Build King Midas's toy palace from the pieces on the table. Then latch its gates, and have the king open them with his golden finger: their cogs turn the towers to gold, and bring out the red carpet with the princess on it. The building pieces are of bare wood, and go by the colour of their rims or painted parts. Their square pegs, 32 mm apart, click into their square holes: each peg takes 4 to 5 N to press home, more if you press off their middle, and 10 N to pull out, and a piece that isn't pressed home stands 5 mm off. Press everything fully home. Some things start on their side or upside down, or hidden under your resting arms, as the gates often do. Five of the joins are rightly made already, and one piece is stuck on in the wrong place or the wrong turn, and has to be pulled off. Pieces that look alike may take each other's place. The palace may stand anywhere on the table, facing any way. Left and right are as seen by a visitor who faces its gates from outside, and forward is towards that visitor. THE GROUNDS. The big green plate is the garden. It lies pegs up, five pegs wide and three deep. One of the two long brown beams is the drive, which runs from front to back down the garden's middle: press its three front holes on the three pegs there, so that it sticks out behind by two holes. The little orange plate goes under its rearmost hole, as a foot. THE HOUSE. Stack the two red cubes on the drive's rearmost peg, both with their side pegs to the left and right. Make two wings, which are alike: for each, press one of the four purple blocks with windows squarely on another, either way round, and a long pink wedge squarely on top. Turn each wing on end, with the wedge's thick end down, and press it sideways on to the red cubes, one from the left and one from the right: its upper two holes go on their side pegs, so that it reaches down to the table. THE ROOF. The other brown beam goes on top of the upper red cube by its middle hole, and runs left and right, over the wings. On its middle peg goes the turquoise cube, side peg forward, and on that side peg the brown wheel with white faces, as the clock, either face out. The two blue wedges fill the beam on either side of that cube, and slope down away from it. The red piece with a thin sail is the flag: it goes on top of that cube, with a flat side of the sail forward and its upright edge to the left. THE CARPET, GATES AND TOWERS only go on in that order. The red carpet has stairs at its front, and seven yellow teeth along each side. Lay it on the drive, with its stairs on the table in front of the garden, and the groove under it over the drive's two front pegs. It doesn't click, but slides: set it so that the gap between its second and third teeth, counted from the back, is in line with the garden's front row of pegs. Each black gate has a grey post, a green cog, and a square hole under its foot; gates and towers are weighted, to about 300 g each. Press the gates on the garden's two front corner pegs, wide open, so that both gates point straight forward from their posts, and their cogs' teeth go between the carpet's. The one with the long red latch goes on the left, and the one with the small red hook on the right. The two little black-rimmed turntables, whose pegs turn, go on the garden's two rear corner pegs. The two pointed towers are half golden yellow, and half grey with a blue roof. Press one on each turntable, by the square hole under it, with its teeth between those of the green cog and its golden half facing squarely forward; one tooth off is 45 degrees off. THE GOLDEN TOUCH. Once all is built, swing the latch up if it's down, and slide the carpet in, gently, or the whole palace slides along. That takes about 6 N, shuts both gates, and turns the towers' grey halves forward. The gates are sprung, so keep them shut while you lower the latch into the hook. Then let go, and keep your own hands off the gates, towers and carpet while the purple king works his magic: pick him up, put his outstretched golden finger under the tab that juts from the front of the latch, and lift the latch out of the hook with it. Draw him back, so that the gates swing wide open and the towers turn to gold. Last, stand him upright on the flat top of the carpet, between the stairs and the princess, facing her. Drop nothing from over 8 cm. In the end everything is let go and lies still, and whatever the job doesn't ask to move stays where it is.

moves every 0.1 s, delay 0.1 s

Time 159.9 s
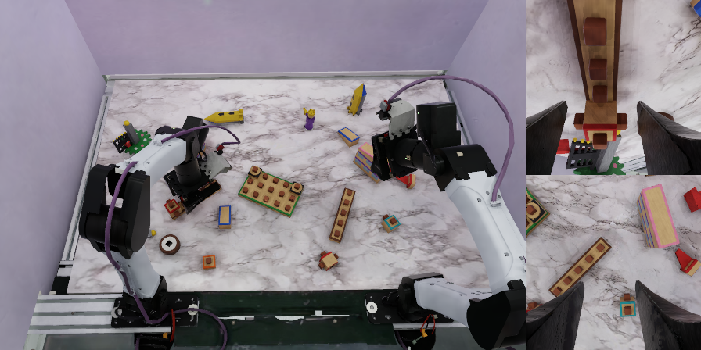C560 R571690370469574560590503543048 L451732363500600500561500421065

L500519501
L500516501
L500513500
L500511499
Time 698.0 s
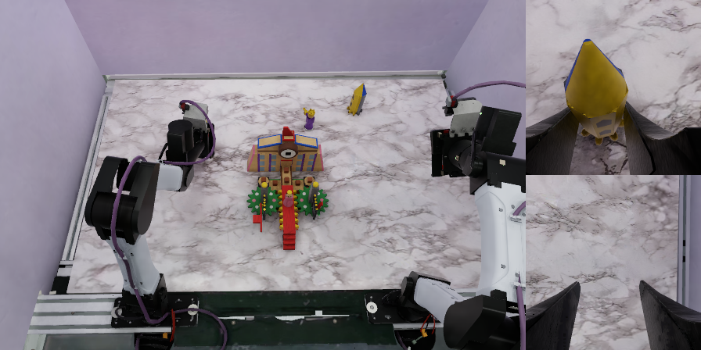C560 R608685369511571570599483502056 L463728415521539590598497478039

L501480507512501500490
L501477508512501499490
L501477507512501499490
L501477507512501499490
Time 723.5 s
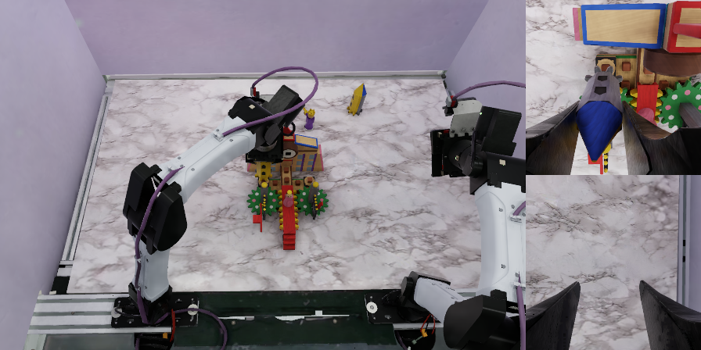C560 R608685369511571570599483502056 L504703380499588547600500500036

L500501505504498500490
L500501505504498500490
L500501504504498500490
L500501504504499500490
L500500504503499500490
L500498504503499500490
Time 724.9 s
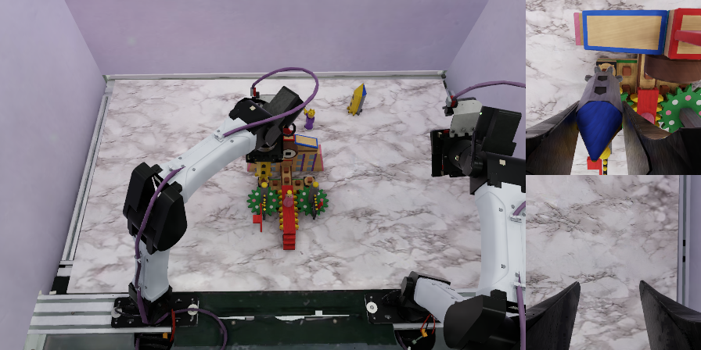C560 R608685369511571570599483502056 L504704382498587549600501502036

hold
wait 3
L500503499
L500507499501500499490
L500509498
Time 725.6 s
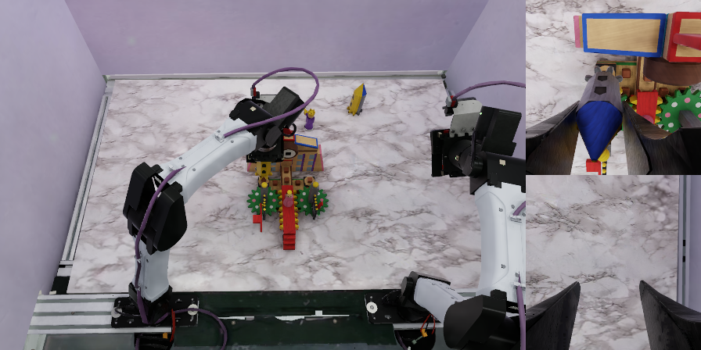C560 R608685369511571570599483502056 L504705382498587549600501502036

L500509499502501498490
L502506501503501497490
L503504502503501497490
L504502502503501497490
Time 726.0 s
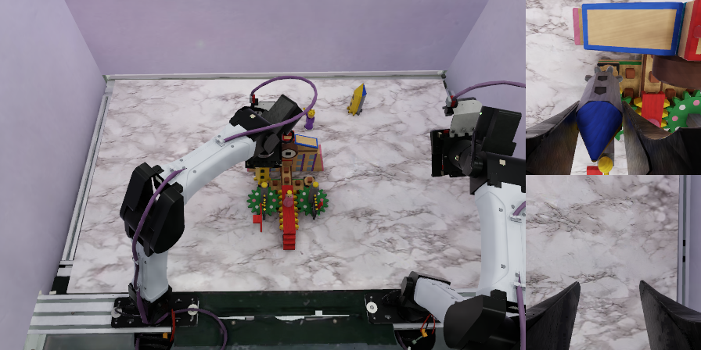C560 R608685369511571570599483502056 L503709381498587549600501502036

L504503502503501498490
L502504501502501498490
L502504501
L502501502
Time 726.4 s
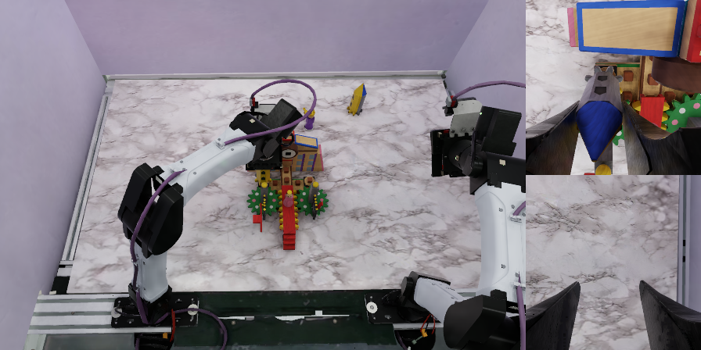C560 R608685369511571570599483502056 L504711381499586550600500502036

L502498502
L501497502
L501497501
L500497500
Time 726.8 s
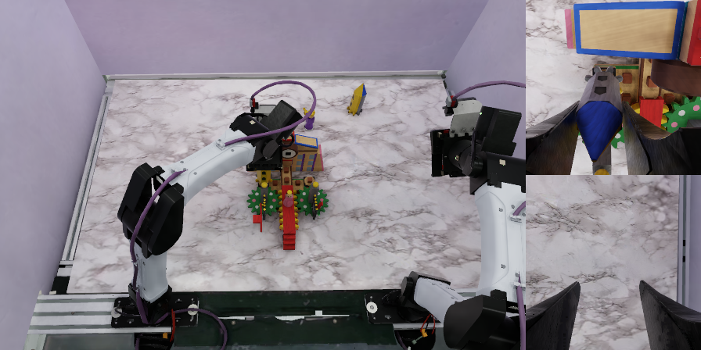C560 R608685369511571570599483502056 L504712381500586551600499502036

L500497500
L500497500
L500497500
L500497500
L500497500
L500498500
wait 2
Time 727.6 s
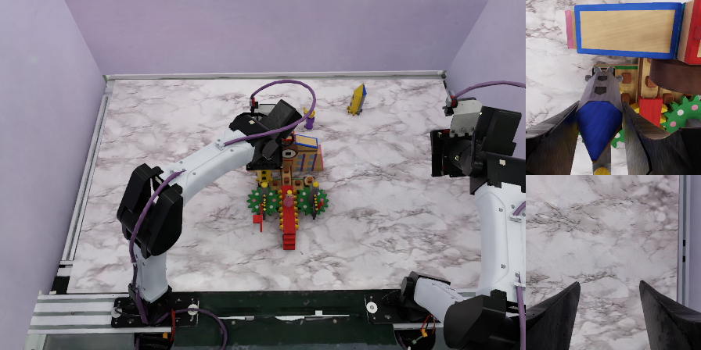C560 R608685369511571570599483502056 L504711381500586552600499502036

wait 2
L500503500
L500505500499500501490
L500506500
L500506501
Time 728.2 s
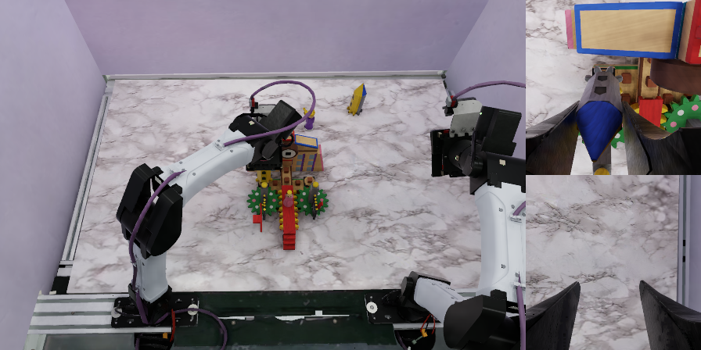C560 R608685369511571570599483502056 L504712381500586552600499502036

L500508501498500502490
L500510500498500502490
L500512500497500503490
L500514500497500503490
L500517500496500503490
L500519500496500504490
L496526495494501505490
L493532489492501506490
L490539483488501507490
L487543479485502509490
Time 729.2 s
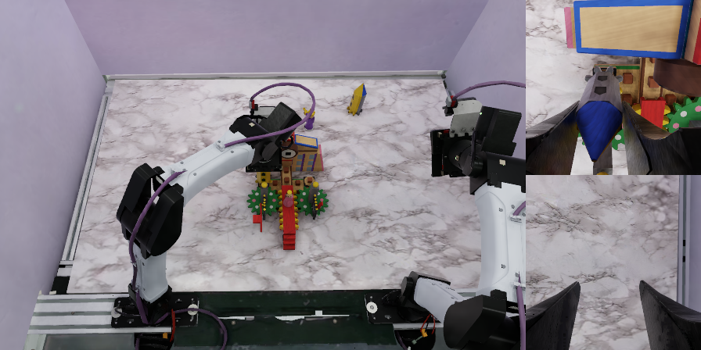C560 R608685369511571570599483502056 L504714381500586551600499502036

L484545474482502511490
L481550469479502513490
L482548468479502513490
L482547469480502512490
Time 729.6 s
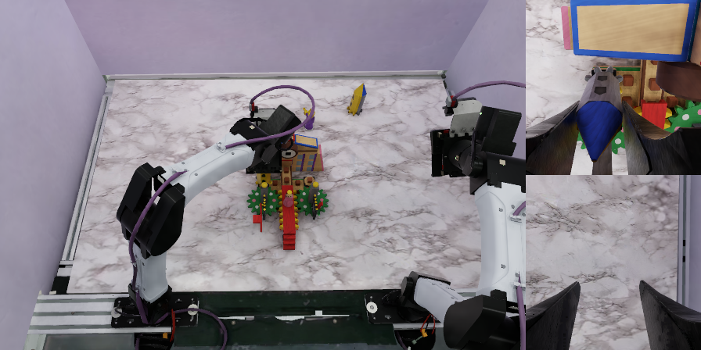C560 R608685369511571570599483502056 L504715381500586552600499502036

L483547470480502512490
L482547470480502512490
L487537478485502510490
L492526485489501507490
L496516492493501504490
L499506498497501502490
L500501500498501502490
L501496501499501501490
L501496501
L501496501
L501499501
L501502501
L501502501
L501502501
L501502501
L500502501
L501501501
L501501501
hold
L501501501
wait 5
